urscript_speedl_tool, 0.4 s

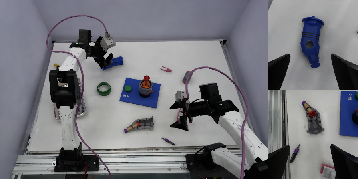R 175 814 327, -89 44 6, 10 7 99, 85. L -152 871 706, 63 64 44, 48 12 -87, 86. Camera 969, 0 87 50, 100 -1 0

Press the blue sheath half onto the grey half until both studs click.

speedl(in_tool([0.002, 0.003, -0.016, -0.08, 0.06, -0.02]), a=5) # right
rq_move(1) # right
speedl(in_tool([0.010, -0.026, 0.047, -0.09, 0.06, 0.11]), a=5) # left
rq_move(1) # left
